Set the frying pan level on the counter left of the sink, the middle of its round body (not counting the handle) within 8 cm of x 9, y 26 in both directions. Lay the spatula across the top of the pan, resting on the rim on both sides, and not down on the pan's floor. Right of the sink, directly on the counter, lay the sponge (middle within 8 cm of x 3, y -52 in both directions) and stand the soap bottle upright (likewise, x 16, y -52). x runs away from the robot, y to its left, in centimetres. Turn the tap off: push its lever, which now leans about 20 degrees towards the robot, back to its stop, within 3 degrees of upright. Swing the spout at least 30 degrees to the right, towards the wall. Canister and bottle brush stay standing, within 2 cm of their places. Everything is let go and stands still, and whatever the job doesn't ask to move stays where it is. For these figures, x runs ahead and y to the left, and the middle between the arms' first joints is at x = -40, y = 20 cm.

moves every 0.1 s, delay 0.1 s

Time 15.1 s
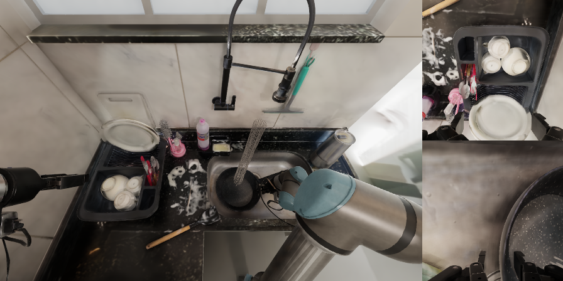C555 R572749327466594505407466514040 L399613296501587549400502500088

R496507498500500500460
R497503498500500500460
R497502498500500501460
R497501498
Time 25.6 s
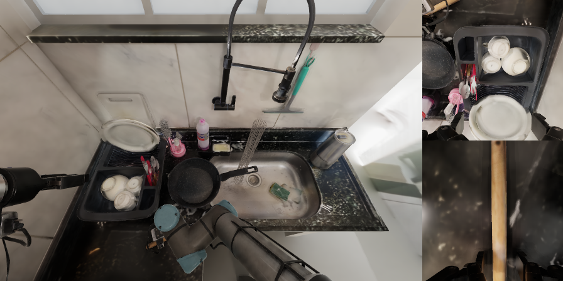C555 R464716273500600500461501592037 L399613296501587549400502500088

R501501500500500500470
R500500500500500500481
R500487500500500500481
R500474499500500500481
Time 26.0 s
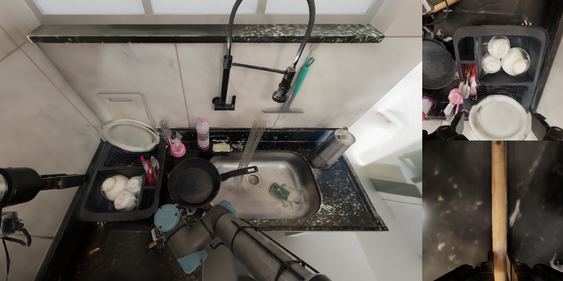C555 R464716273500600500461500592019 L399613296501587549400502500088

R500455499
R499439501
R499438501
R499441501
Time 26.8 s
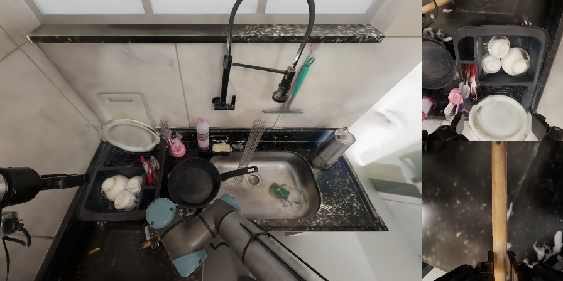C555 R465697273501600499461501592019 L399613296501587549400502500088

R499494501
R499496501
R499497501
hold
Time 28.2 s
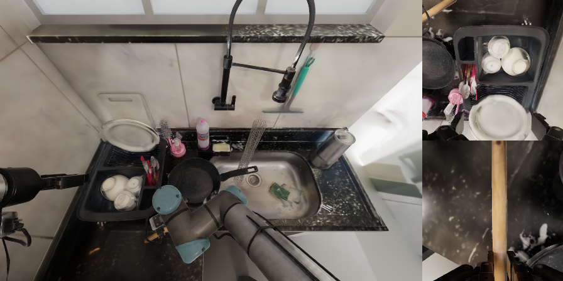C555 R468693283499600500450500587019 L399613296501587549400502500088

R523497606498480502490
R520499610498483502490
R516506600499486502490
R513511589499489501490
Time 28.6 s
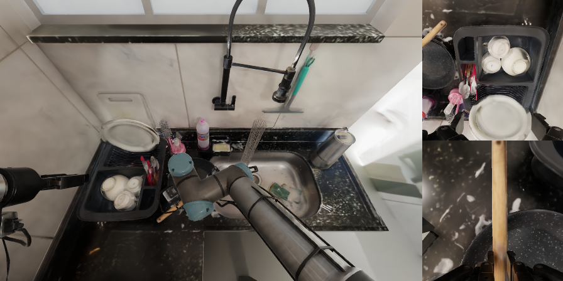C555 R474691308498600498436500577019 L399613296501587549400502500088

R510522563499492501490
R506531541499495500490
R504532523499497500490
R502530512
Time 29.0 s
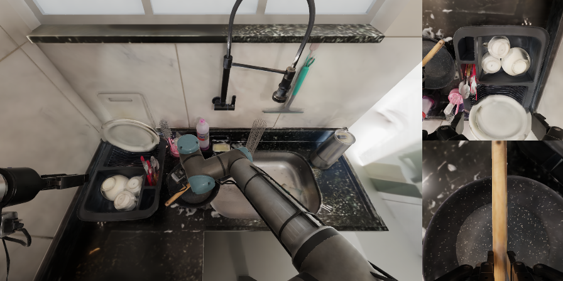C555 R477695325497600497431500572019 L399613296501587549400502500088

R501522506
R501514502
R501509500
R501506499
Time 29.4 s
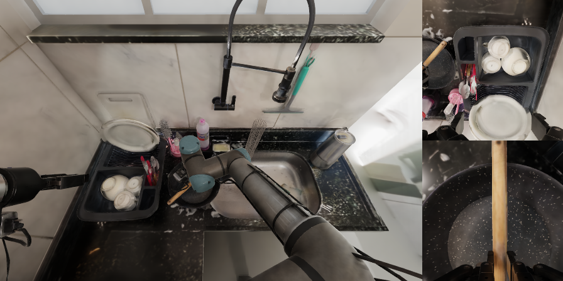C555 R477701327497600497430500571019 L399613296501587549400502500088

R500504499
R500503499
R500503499
R500502499
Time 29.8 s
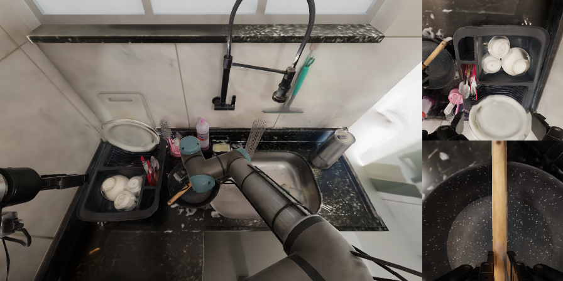C555 R477702327497600497430500571019 L399613296501587549400502500088

hold
hold
hold
hold
R500499500500500500540
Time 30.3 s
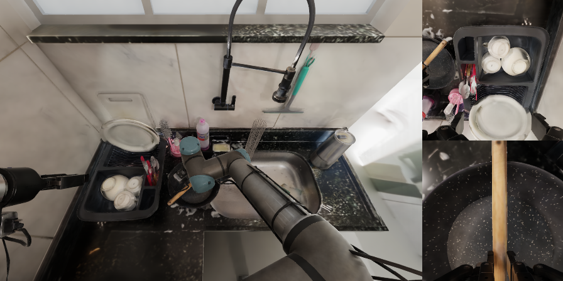C555 R477702327497600497430500571019 L399613296501587549400502500088

R500499500500500500540
R500484500500500500540
R500469500500500500540
R502444507505496496540
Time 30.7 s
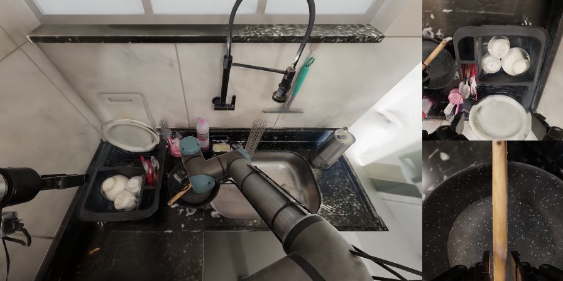C555 R477701327497600496430501571045 L399613296501587549400502500088

R504424513509492493540
R508428523518485486528
R511438530525479481528
R513453536531475478517
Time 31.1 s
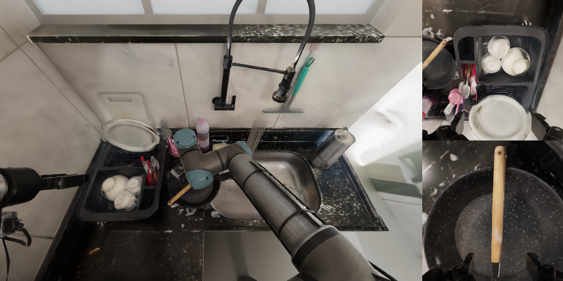C555 R479687330503600503426500567077 L399613296501587549400502500088

R514463541535473477500
R514471542538472478500
R514474542540471479500
R514476542542471482500
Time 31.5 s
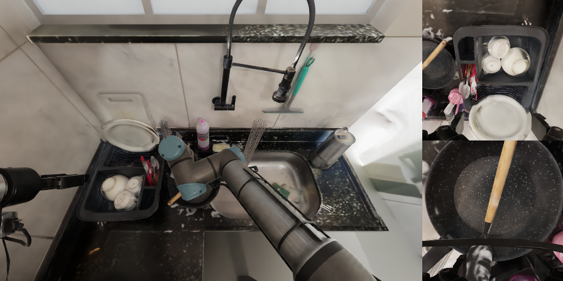C555 R482678339517593533413499549087 L399613296501587549400502500088

R514476542543471484500
R515476541544471487500
R515477540544471489500
R515478538543472492500
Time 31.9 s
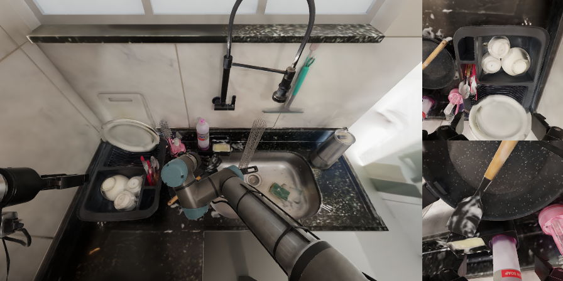C555 R485673350516573567403498524087 L399613296501587549400502500088

R515478537543473495500
R513481531537477497500
R512483525532480498500
R509488516522487499500
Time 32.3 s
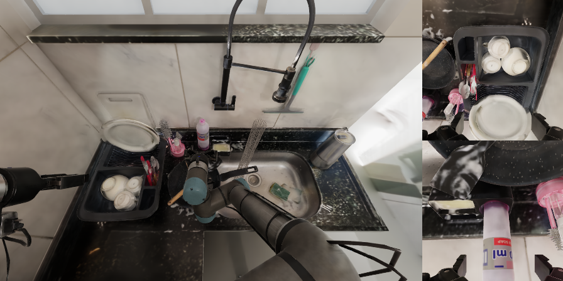C555 R488668360501545589400498502087 L399613296501587549400502500088

R506492509514492499500
R503496504507496499500
R502498502504498500500
hold
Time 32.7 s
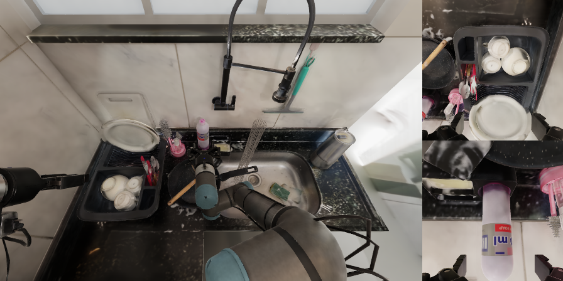C555 R490666363493532594400500493087 L399613296501587549400502500088

hold
hold
hold
hold
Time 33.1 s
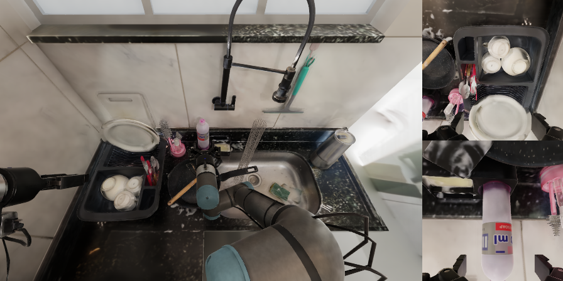C555 R490665363492530595400500492087 L399613296501587549400502500088

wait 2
R499504511
R498507521
R497511537
R496513549
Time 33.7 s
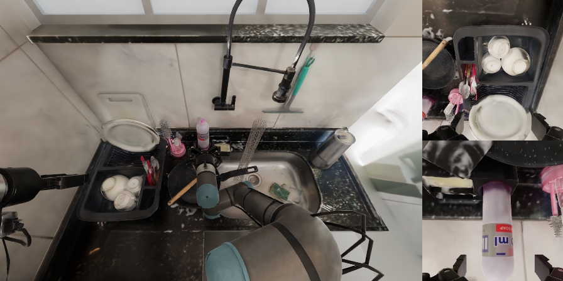C555 R490667366493531595400500492087 L399613296501587549400502500088

R495515555
R495516557
R496513548
R497511540
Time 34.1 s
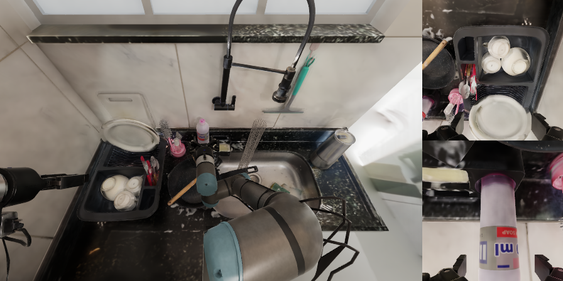C555 R489670377493531595400500492087 L399613296501587549400502500088

R498509531
R498507524
R499505517
R499503511
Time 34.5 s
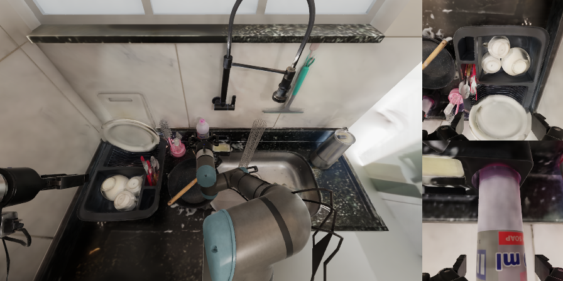C555 R488673385493531595400500492087 L399613296501587549400502500088

R499501506500500500460
R499499503500500500460
R499499502500500500460
hold
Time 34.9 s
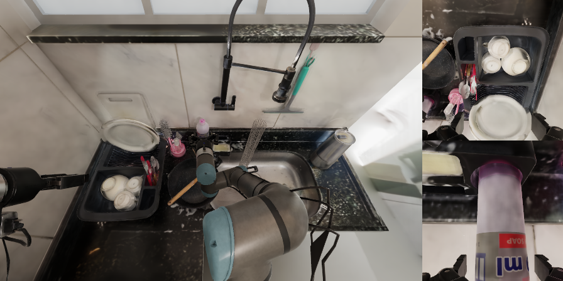C555 R488673387493531595400500492079 L399613296501587549400502500088

R500499501500500500460
R500499500500500500460
R500487500500500500460
R500476500500500500460
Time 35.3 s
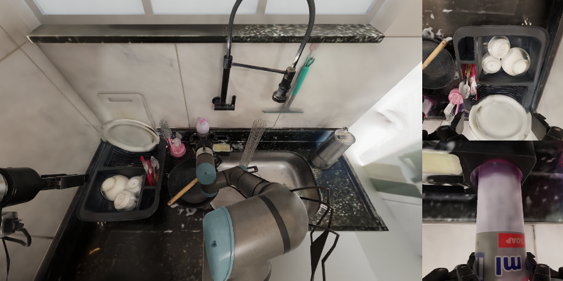C555 R488673387493531595400500492062 L399613296501587549400502500088

R500459500
R500445500
R500444500
R500447499
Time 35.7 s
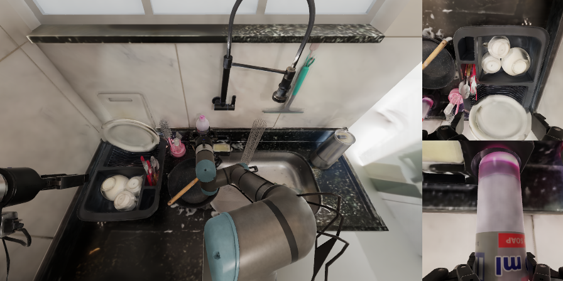C555 R488666388493532595400500492062 L399613296501587549400502500088

R500461499
R500474499
R500484499
R500491500
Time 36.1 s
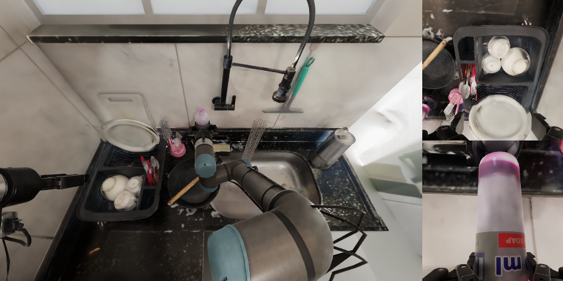C555 R488656387493532595400500492062 L399613296501587549400502500088

R500495500
R500498500
hold
hold
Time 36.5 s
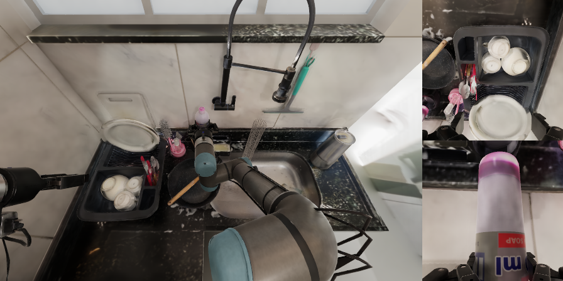C555 R488654387493531595400500492062 L399613296501587549400502500088

R500502500
R500502500
R500502500
R500503500
R500503500
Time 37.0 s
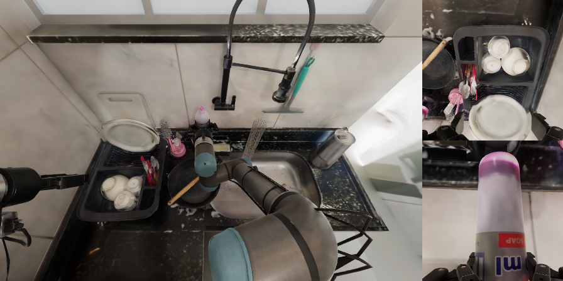C555 R488654387493531595400500492062 L399613296501587549400502500088

R500502500
hold
hold
hold
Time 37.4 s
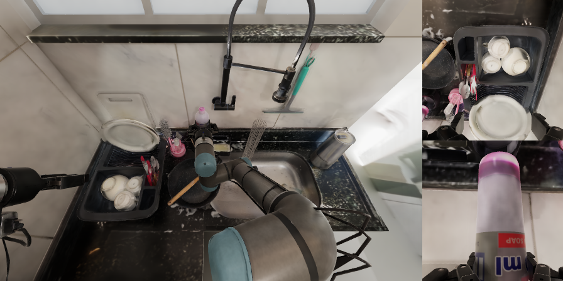C555 R488654387493531595400500492062 L399613296501587549400502500088

hold
R505495486
R510490473
R524482452500501500490
R537475436
R559477433501503500490
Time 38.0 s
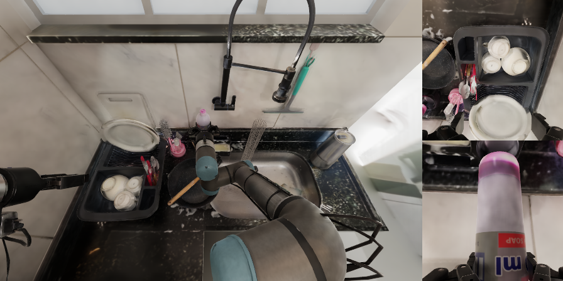C555 R491653382493532595400500493062 L399613296501587549400502500088

R577481435501505500490
R593489446501507500490
R604496457500508500490
R611502466500509500490
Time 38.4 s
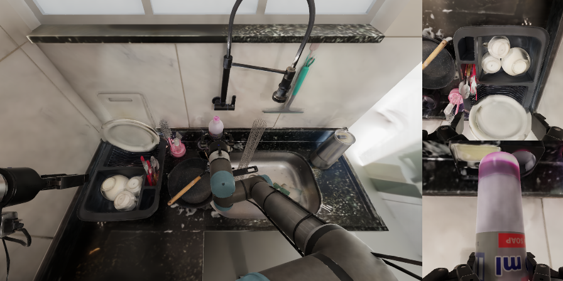C555 R510648365497531595400500497062 L399613296501587549400502500088

R614505472500509500490
R616506475501509500490
R617507476501509500490
R617507476501509500490
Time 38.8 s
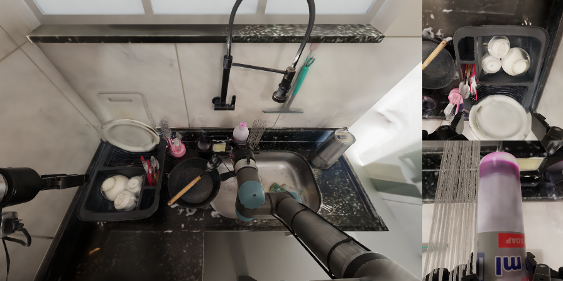C555 R535650359503532595400500504062 L399613296501587549400502500088

R618507476501510500490
R618507476500510500490
R618507477500510500490
R617507477500509500490
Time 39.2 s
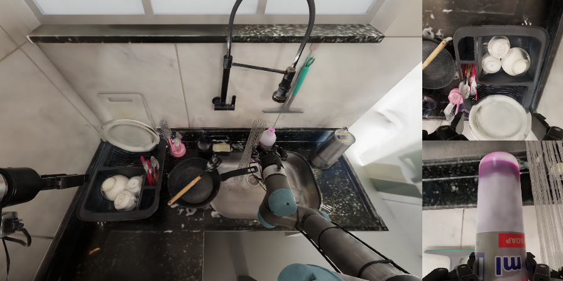C555 R567652353512532594401500513062 L399613296501587549400502500088

R617507477501509499490
R617507477501509499490
R618507476501509499490
R618508476500510500490
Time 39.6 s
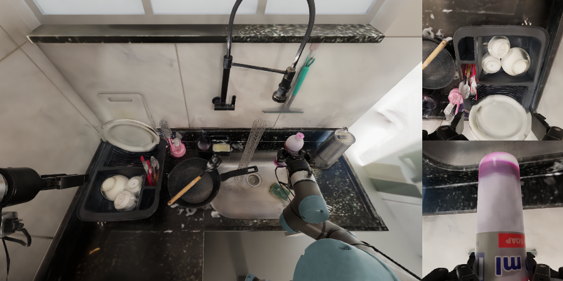C555 R595654347519531593402500520062 L399613296501587549400502500088

R618509477500510500490
R618511478500510500490
R619513480500510500490
R619517482500510500490
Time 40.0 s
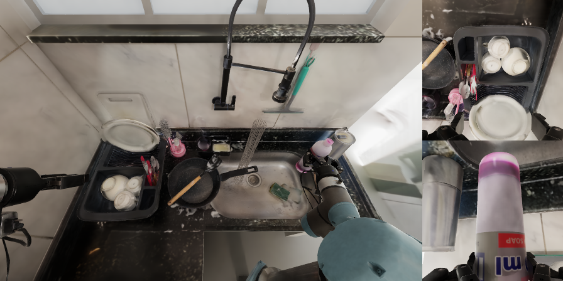C555 R620657342526532591404500528062 L399613296501587549400502500088

R619521484501510500490
R616525486501511500490
R614528488501511499490
R597532490500509499490
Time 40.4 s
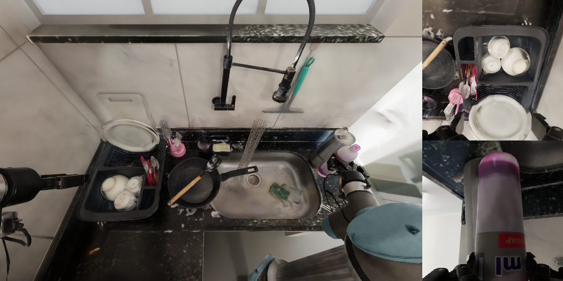C555 R651662338535531588407499537062 L399613296501587549400502500088

R581536492500508499490
R555540495500505499490
R535543497500503499490
R519538498
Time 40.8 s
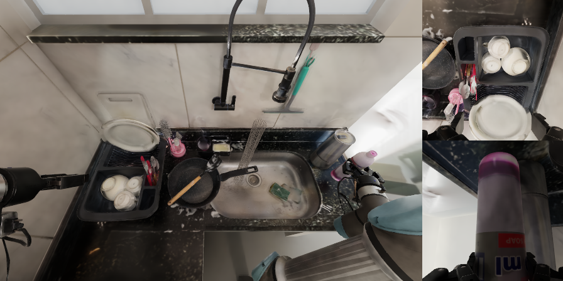C555 R669672336540531586409500542062 L399613296501587549400502500088

R510533499
R505522500
R503513500
R501506500
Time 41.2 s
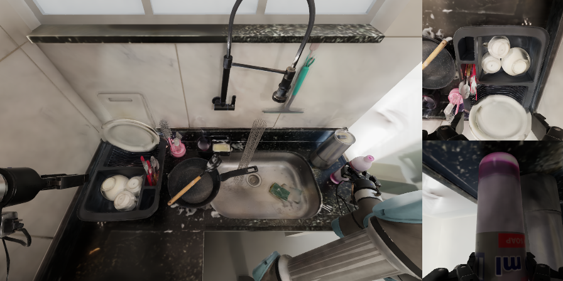C555 R671679336541531586410500543062 L399613296501587549400502500088

R501502500
hold
hold
hold
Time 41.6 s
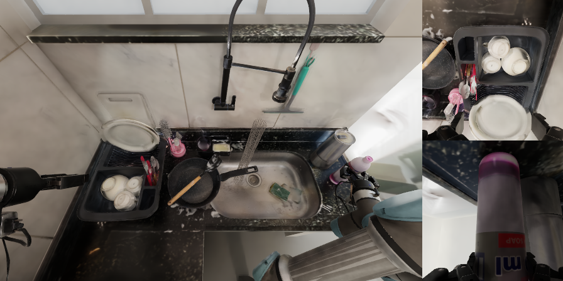C555 R672680336541531586410500543062 L399613296501587549400502500088

hold
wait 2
R500500500500500501525
R500499500500500501525
R494497488500500501525
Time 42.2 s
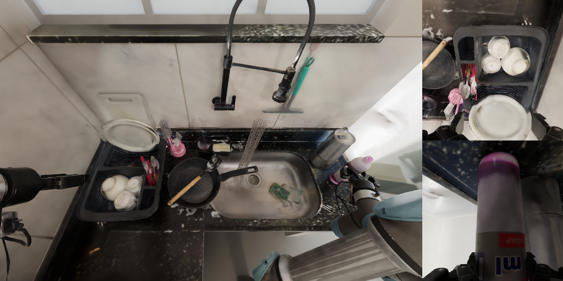C555 R672680336541531586410500543062 L399613296501587549400502500088

R489494476500500500525
R476491454499502501519
R466489437498503501500
R454492443491512505500
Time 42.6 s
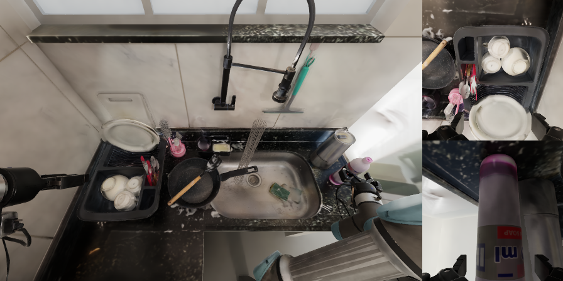C555 R668678329541532585410500544087 L399613296501587549400502500088

R446496454485521509500
R441502472480529513500
R438506485476534517500
R437508492476536520500
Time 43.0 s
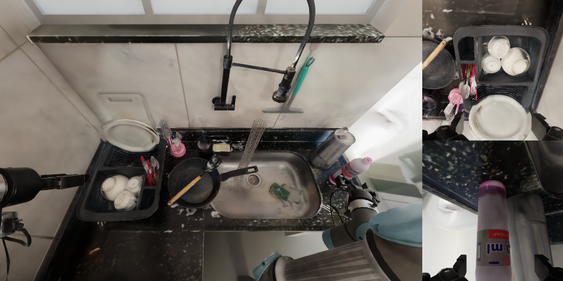C555 R656677319552546572419498559087 L399613296501587549400502500088

R437508496476538522500
R437507498478538523500
R437505499479538524500
R437506500481538526500
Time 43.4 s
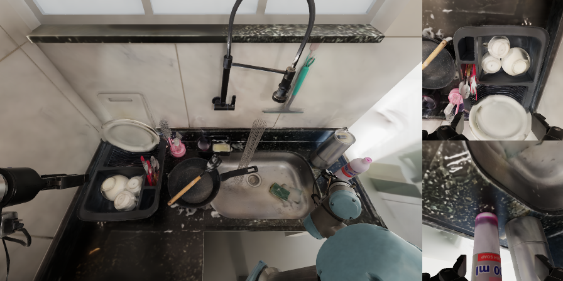C555 R643680319558566547439497579087 L399613296501587549400502500088

R438507501484539527500
R441513502487540528500
R444518503489540528500
R449528504492541528500
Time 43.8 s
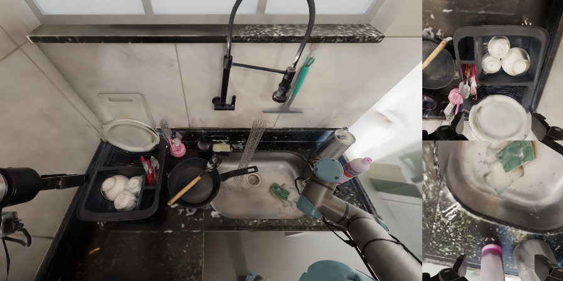C555 R629683320551584519468498595087 L399613296501587549400502500088

R454537505495542527500
R458547506498543527500
R462554507500544526500
R465559508503544525500
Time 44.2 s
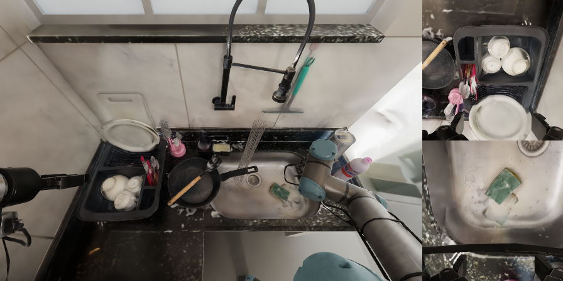C555 R618691321533595500503499600087 L399613296501587549400502500088

R467562509505545525500
R470572509507543523500
R472581509508540521500
R479588507506530515500
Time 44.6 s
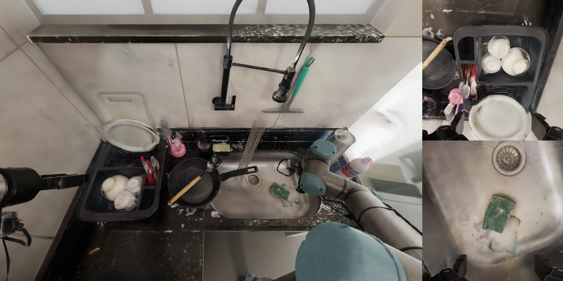C555 R609708324509600497543499590087 L399613296501587549400502500088

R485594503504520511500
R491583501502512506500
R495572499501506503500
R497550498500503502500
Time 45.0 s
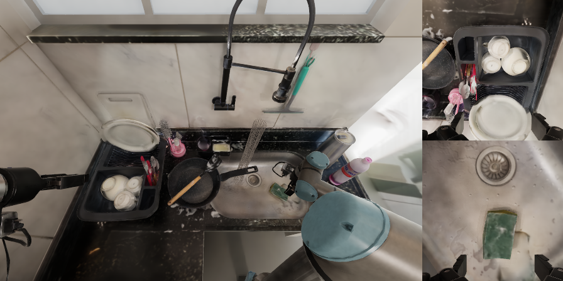C555 R606726325501600500557500582087 L399613296501587549400502500088

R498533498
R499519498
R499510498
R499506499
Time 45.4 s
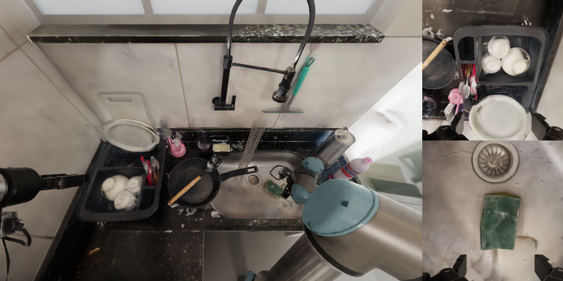C555 R606736325500600500558500581087 L399613296501587549400502500088

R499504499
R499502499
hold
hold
